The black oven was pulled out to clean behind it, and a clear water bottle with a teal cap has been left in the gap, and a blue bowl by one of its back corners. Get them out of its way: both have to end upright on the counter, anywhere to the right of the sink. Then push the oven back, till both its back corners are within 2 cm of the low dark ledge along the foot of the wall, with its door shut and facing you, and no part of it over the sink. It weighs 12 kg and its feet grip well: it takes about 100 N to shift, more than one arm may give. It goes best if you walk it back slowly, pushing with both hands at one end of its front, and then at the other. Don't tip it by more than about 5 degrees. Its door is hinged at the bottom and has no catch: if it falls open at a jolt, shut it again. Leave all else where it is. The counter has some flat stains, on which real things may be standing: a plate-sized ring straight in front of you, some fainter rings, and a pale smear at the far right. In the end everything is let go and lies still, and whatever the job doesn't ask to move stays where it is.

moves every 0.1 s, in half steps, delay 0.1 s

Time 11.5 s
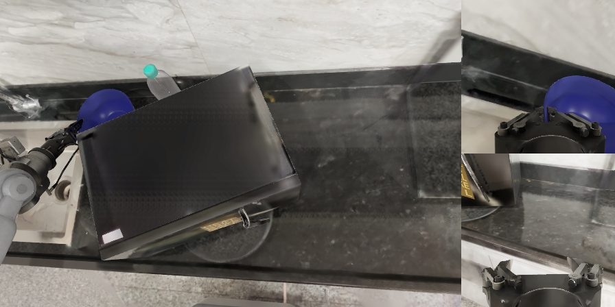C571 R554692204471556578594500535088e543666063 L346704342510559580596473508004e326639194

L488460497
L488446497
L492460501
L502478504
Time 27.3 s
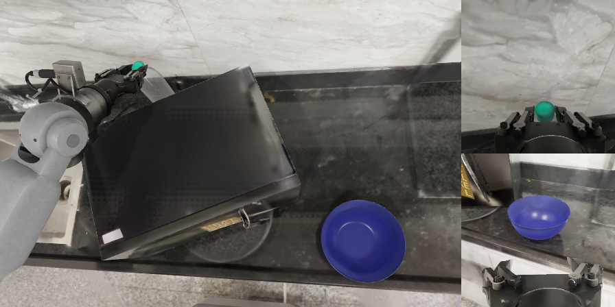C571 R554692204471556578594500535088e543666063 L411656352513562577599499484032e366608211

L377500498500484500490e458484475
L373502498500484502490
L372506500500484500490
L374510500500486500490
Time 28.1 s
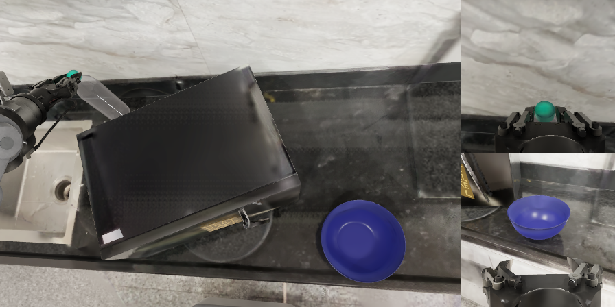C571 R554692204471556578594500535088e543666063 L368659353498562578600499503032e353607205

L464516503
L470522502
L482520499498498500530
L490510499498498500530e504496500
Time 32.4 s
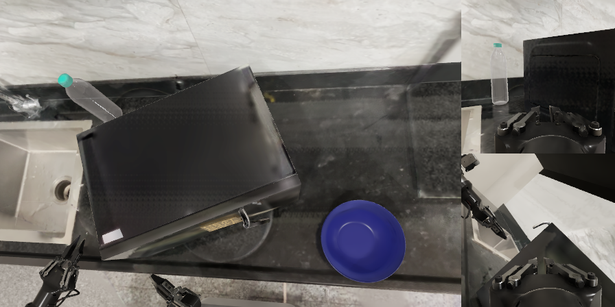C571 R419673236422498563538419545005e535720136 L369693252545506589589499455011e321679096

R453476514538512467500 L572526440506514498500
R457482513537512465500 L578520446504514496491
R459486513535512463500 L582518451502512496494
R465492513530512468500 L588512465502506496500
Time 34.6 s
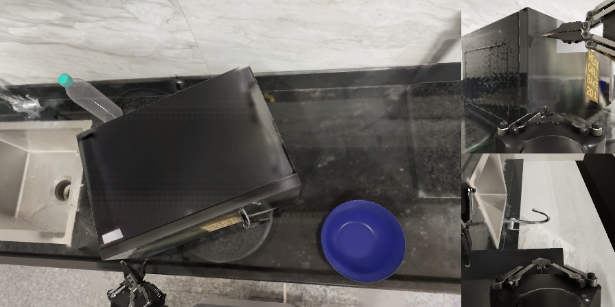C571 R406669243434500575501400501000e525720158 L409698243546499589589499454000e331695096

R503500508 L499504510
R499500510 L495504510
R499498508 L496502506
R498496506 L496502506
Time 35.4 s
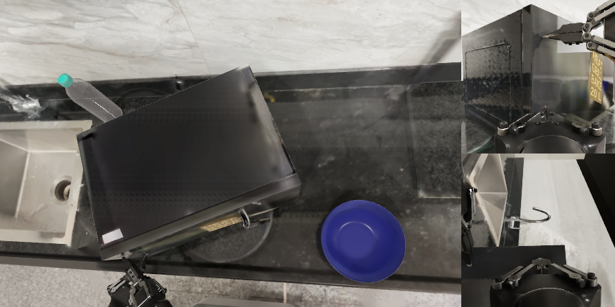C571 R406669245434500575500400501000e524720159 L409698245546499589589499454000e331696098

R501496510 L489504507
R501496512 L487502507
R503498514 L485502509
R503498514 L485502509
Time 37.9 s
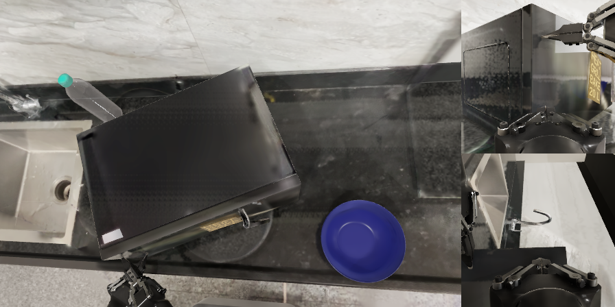C571 R406670245433501574500400501000e525720159 L409698245548499588588498452000e331696099

L485502509
R502492506502502500500 L485502507
R507488511502504500500 L485502507
R507492511 L485502509
R507492513 L485502509
R507492513 L485502507
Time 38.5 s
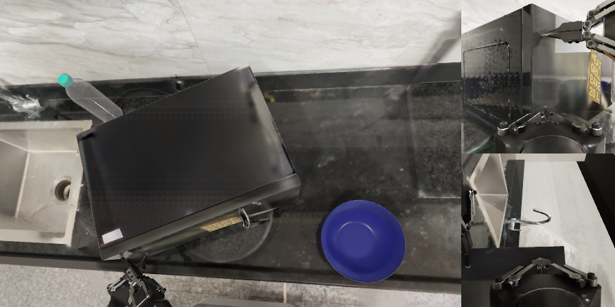C571 R406669245433501574500400501000e524720160 L409698245548499588588498452000e331696099

R507492515 L485502507
R510490519 L485502509
R510490521 L485502509
R510490525 L485502507
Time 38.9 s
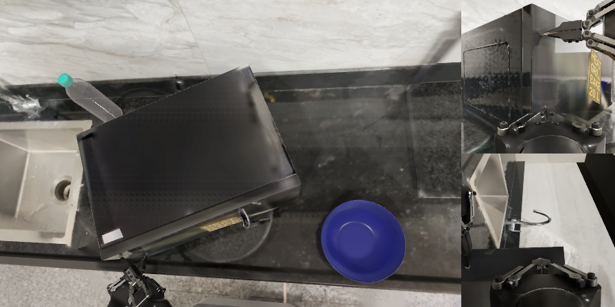C571 R406669245432502574500400502000e524720160 L409698245548499588588498452000e331696099

R510490527 L485502507
R508490529502504502500 L485504509
R508492529502506502500 L487502509
R507492532504506502500 L487502507
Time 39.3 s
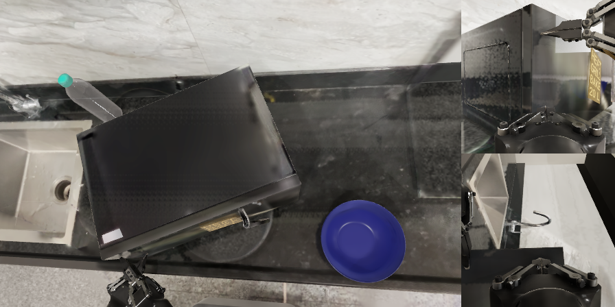C571 R405669245432502573500400502000e524720160 L409698245548499588588498452000e331696099

R505494534504506502500 L487502507
R500500500500500500500 L489502507
R500500500500500500500 L489504507
R507496508 L490504505
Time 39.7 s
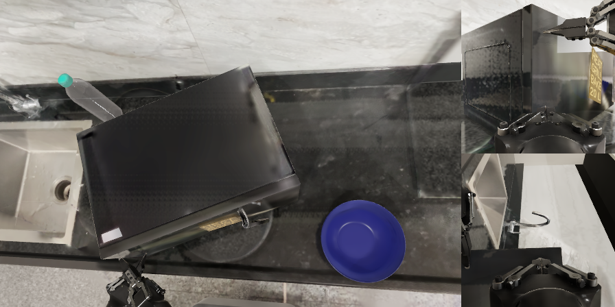C571 R405668244432501573500400502000e525720160 L408698246547499588588499453000e331696099

R508496503 L490504505
R506498498 L490504505
L490504505
R504504504500504500500 L490504505
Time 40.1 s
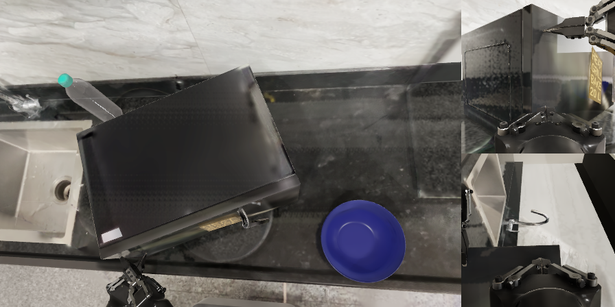C571 R406667245432500573501400501000e525720160 L408698246547499588588499453000e331696099

R504506506500506500500 L490504505
R500506504 L490504505
R500504506 L490504505
R501502508 L490504505
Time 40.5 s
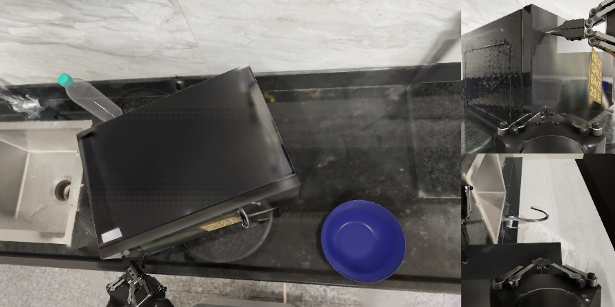C571 R407668246434500575501400501000e524720160 L408698246547499588588499453000e331696099

R503500510 L490504505
R503498514 L490504505
R505498516 L490504505
R508498519 L490504505
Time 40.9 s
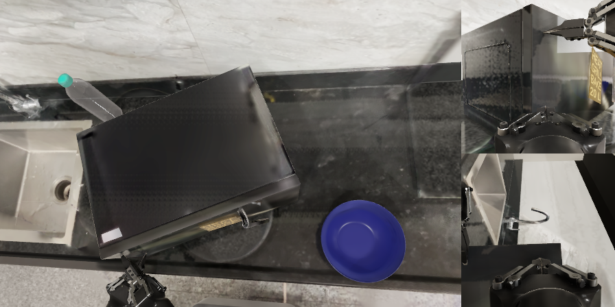C571 R407668246433500574501400501000e524720160 L408698246547499588588499453000e331696099

R500500500500500500500 L490504505
R500500500 L490504505
R498502502 L490504505
L490504505
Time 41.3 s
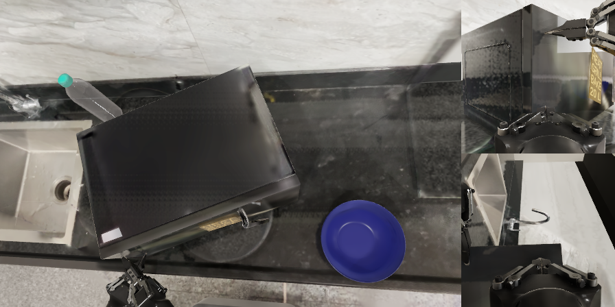C571 R407668246433501575501400501000e525720159 L408698246547499588588499453000e331696099

R498500494 L490504505
L490504505
L490504505
L490504505
L490504505
R496500502500508500500 L494502502
R494502504502516500500 L498500500
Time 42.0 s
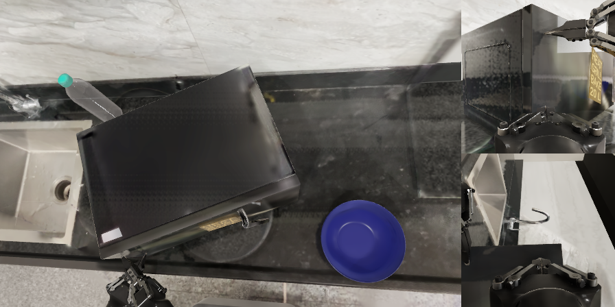C571 R407668246436500576501400501000e523720159 L408698246547499588588499453000e331696099

R490504499500512500500 L500500500
R494508502
R501504508e483508491
R503504508e485508489
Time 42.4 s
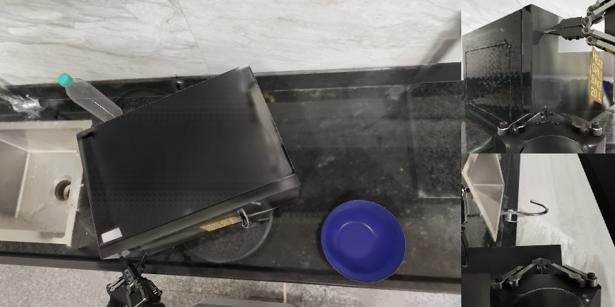C571 R406668246439500579501400500000e519722160 L408698246546499589589499454000e331696099

R503502510
R505502514
R505500516
R505500518
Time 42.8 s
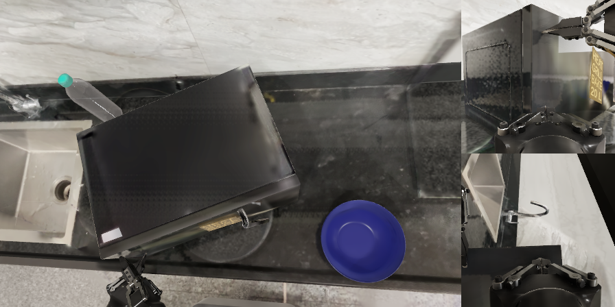C571 R406668246439500579501400501000e518723158 L408698246546499589589499454000e331696099

R506500520
R504500522
R502500524
R500502526
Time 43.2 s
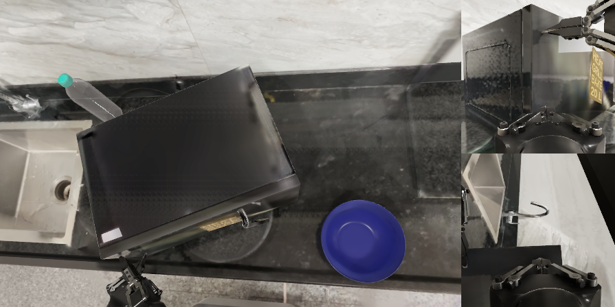C571 R406668246438500579501400501000e518723158 L408698246546499589589499454000e331696099

R498502528
R496502528
R498502528
R498502528
R498502528
R496502528
R496502528
R496502528
R498502528
R496502528
R498502528
R498502528
R496502528
R496502528
R496502528
R496502528 L494500502
R498502528 L490498505
R498502528 L487498507
R495502537e487498519 L483498507
R498504526e491498513 L479498510
R493506545502506496500e484496523 L477498510
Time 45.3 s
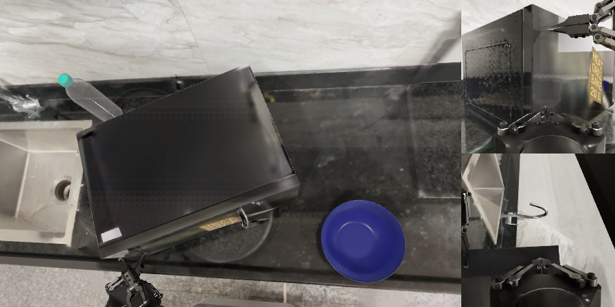C571 R406667246438500579502400501000e519723158 L407698246548500588588498452000e330696099

R498506528 L475498512
R504506530e495498512 L477498510
R502506520e497498508 L475498512
R498506524 L471498514
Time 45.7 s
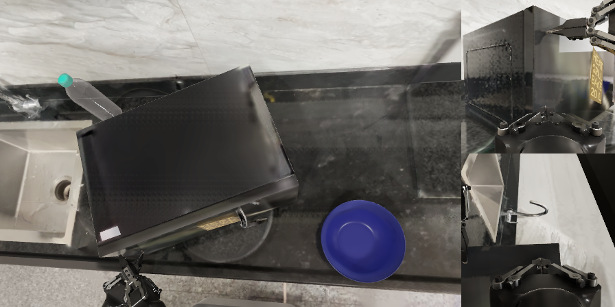C571 R405667247439500579501400501000e518723159 L405697247548500588588498452000e330695099

R503506516 L473498512
R503506516 L469498514
R502510528e497498510 L465498517502494502500
R501508518 L461498519502494502500
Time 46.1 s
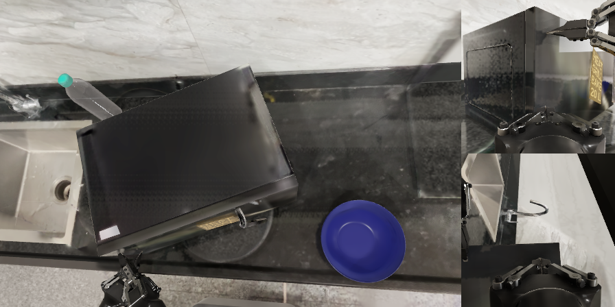C571 R405667247439500579501400501000e517723160 L405697247549500587587498451000e329694099

R503506514 L463498519502494502500
R503506514 L463498519502494502500
R503506514 L464498521502492502500
R503506514 L462498523502492502500
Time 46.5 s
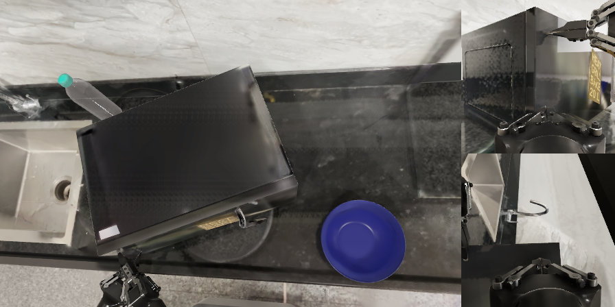C571 R405667247439500579501400501000e517722160 L405697247551500586586498449000e328694100

R503506514 L462500523502492502500
R503506514 L460498525502492502500
R503506514 L460498525502492502500
R503506514 L458498527502492502500
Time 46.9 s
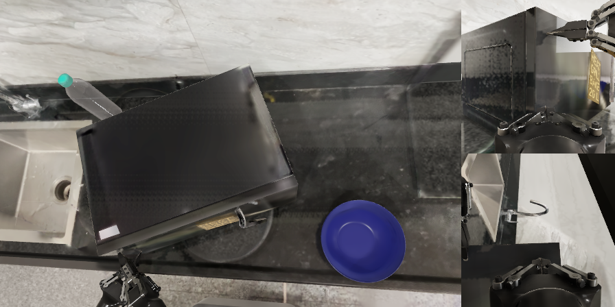C571 R405667247439500579501400501000e517722160 L405697247552500586586498448000e328694100

R503506514 L458498529502492502500
R503506514 L458498529502492502500
R503506514 L456498530502490504500
R503506514 L456500532502490504500
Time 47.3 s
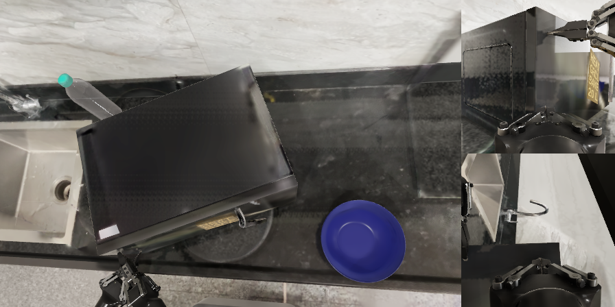C571 R405667248439500579501400500000e517722160 L405697247553500585585497447000e328693100

R505506512 L466500525502490502500
R505506512 L475502520502490502500
R505506512 L500500500500500500500
R505506512
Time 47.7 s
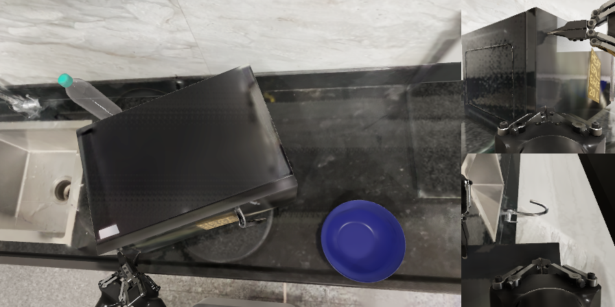C571 R405667248439500579501400500000e517722160 L404698246551500586586498449000e328693099

R505506512
R505506512 L504500498
R505506512 L504500498
R503506514 L504500498
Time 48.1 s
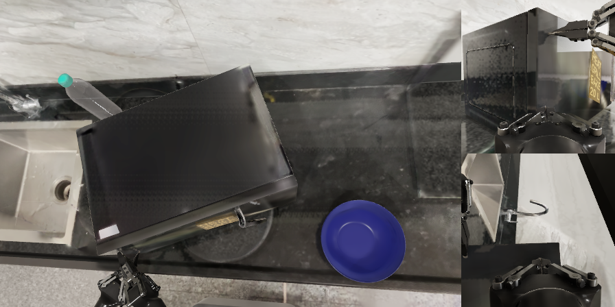C571 R405667248439500579501400500000e517722160 L404697247551500586586498449000e328693099

R503506516 L504500498
R503506518
R502506520
R502506522500504500500
R502506524
R502508526500506498500
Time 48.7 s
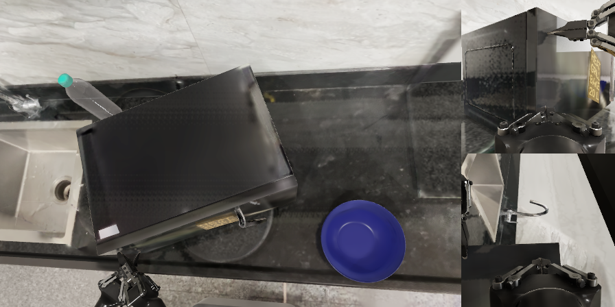C571 R405667248439499579502400501000e517722160 L404697246552500586586498448000e328693099

R500508528500506498500
R500506528
R500506530
R500508530
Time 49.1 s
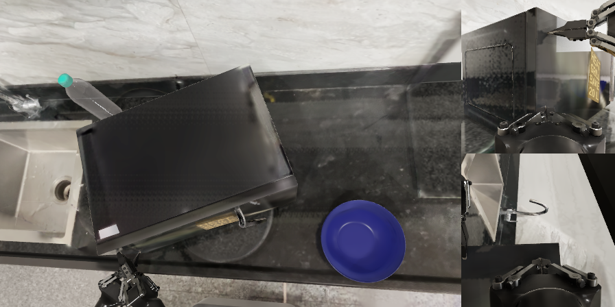C571 R404667248440500580501400501000e516723160 L404697246552500586586498448000e328693099

R500508530
R500500500500500500500
R500500500
R501506508
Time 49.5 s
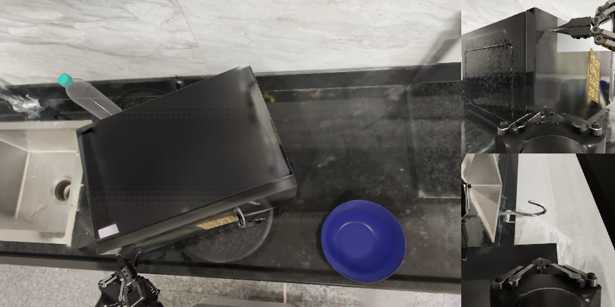C571 R405667247439499579502400501000e517723159 L404697246552500586586498448000e328693099

R504504504
hold
R498508500500504498500
R494514498500506496500
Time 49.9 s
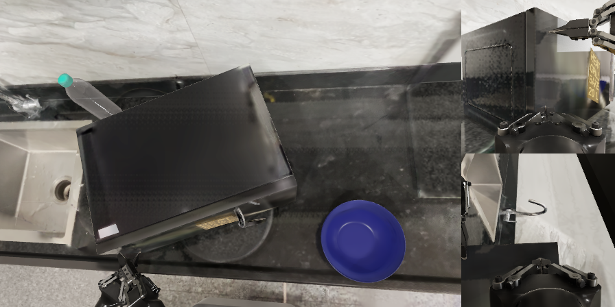C571 R405667247441499581502400500000e516723159 L404697246552500586586498448000e328693099

R488518495498506496500
R492514499
R494508502
R499504510e489504493
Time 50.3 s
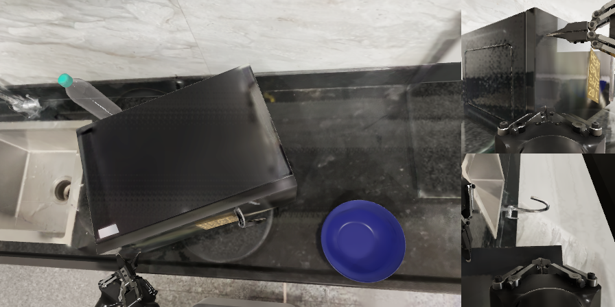C571 R404669247443500582501400500000e514724159 L404697246552500586586498448000e328693099

R501502512e490504495
R503502512
R505502512
R505502512
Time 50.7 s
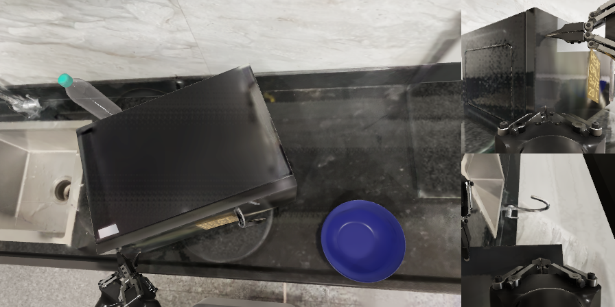C571 R404668248443500582501400501000e513724159 L404697246552500586586498448000e328693099

R505500516
R505500518
R508500519
R508498523
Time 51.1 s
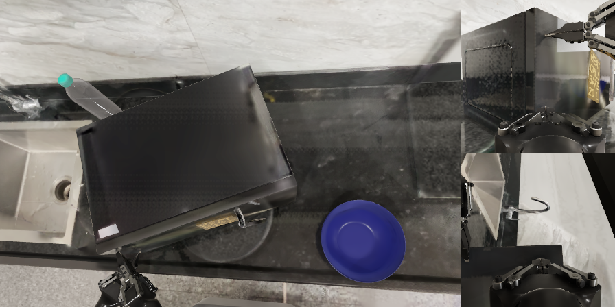C571 R403668248442501581501400502000e513724159 L404697246552500586586498448000e328693099

R506498526
R506498528
R504500530
R502500530
R501500532
R501500534
R501500534
R499500534
R499500534
R501500534
R501500534
R499500534
R499500534
R501500534
R501500534
R499500534
R499500534
R501500534
R501500534
R499500534 L504504504502494502500
R501500534 L511508507502490502500
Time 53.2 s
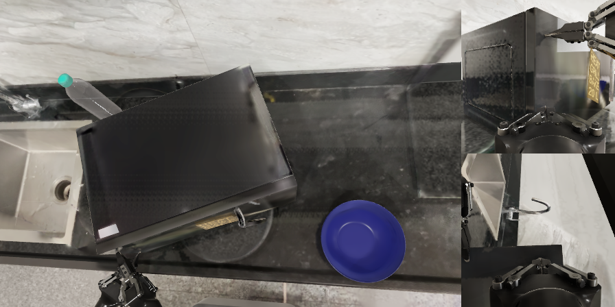C571 R403668248441501581501400502000e513724159 L404698247550500586586499450000e328693099

R501500534 L506502506
R499500534 L496496506
R501500534 L489496509
R501500534 L485498509
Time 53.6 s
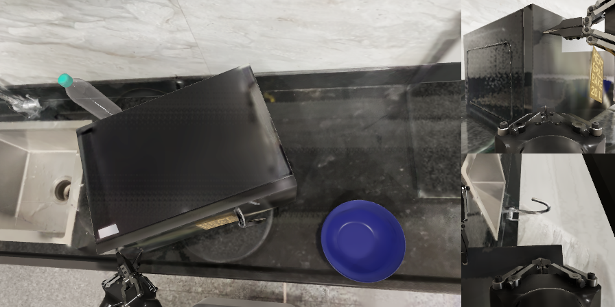C571 R403668248441501581501400502000e513724159 L405698247549499587587499451000e329695100

R501500534 L483498509
R501500534 L477498512
R501500534 L473498514
R501500534 L471496516
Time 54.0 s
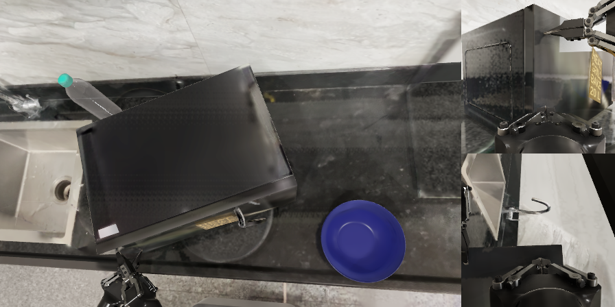C571 R403668248441501581501400502000e513724159 L405698247551500586586498449000e329694100

R501500534 L467496519502494502500
R501500534 L464496521502494502500
R494502547e484496523 L460496523502494502500
R494504553502506498500e484496525 L456494526502492502500
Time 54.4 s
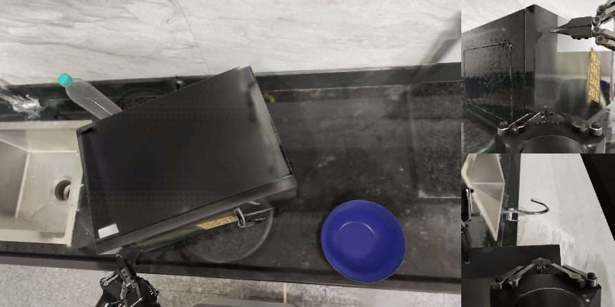C571 R404668248442500581501400501000e514724159 L404698247553500585585498448000e328694101

R498504530 L452494528502490502500
R508506527e498498506 L462496523502492502500
R506506522 L462496523502492504500
R506506520 L464496523502492502500
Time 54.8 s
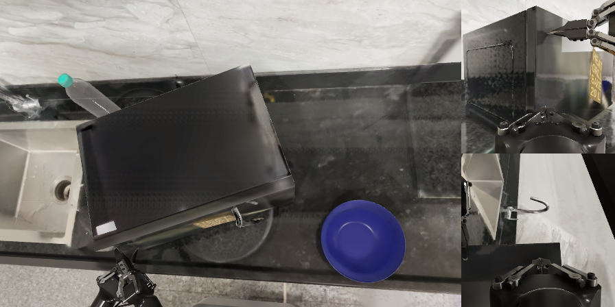C571 R403668250442500581501400501000e512724161 L402698249552500585585498448000e327693101

R506506520 L462496525502492502500
R508506519 L462496525502492502500
R507506517 L462496525502492502500
R507506517 L462496525504492502500
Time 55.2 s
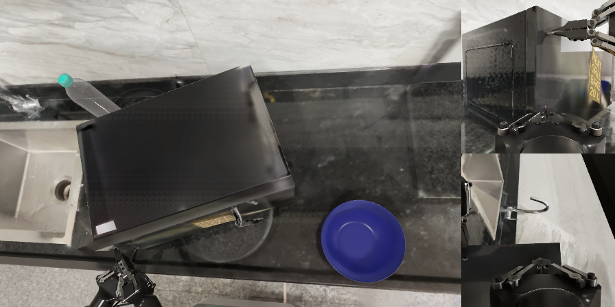C571 R402667250442500581501400501000e512724161 L402698249553500585585497447000e327693102

R507506517 L460496527504492504500
R507506517 L460496529502490504500
R507506517 L458496529502490504500
R507506517 L458496531502490502500
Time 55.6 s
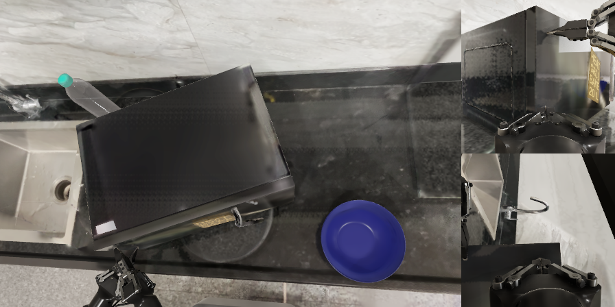C571 R402667250442500581501400501000e512724161 L402698249554500584584498446000e326693102

R507506517 L456496532502490502500
R507506517 L457496534502490502500
R507506517 L455496534502490502500
R509506515 L500500500500500500500
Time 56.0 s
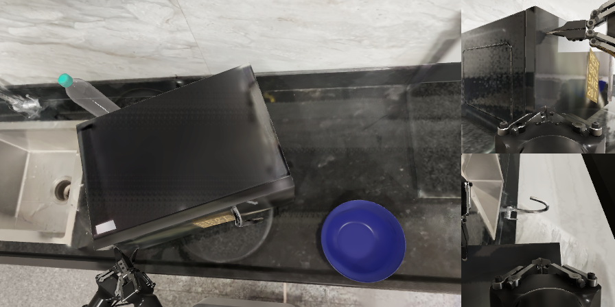C571 R402667250441500581501400501000e512724161 L402698249555500583583498445000e326693102

R510508521 L500500500
R507506515 L491500509
R508508523
R505506518
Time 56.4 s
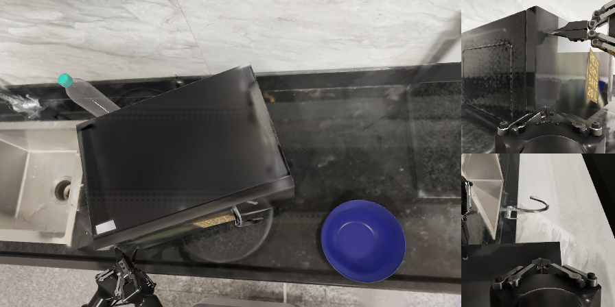C571 R403668250442500581501400501000e512724161 L402698249555500583583497445000e326693102

R505504516
R505504516
R505504518
R504504520
R504506522
R504506524500504498500
R502504526502506498500
R502504528502506498500
R502506530
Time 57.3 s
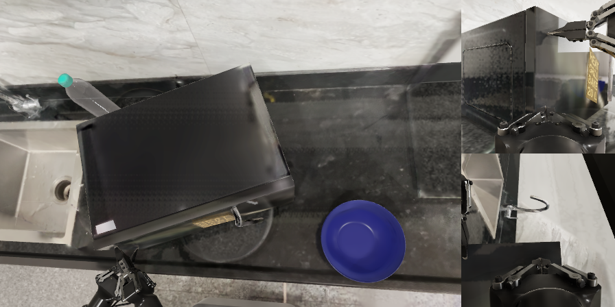C571 R403668250442500582501400500000e512724161 L402698249555500583583498445000e326693102

R501506532
R501504532
R501504532
R501506532
R501506532
R501504532
R501504532
R501506532
R501506532
R501504532
R501504532
R501506532
R501506532
R501504532
R501504532 L496500502500498500500
R501506532 L490500505
R501506532 L491498507500498500500
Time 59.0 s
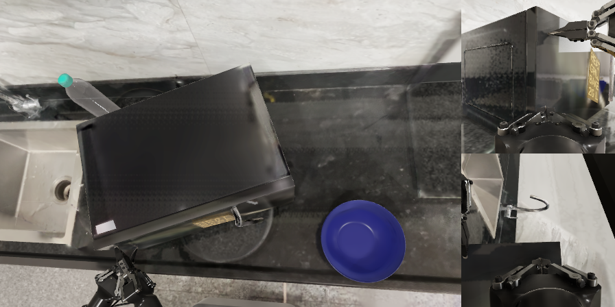C571 R403668250442500582501400500000e512724161 L402697249555500584584498445000e326693102

R501504532 L489500509
R501504532 L485500511500496502500
R501506532 L483500513
R501506532 L479500516502494502500
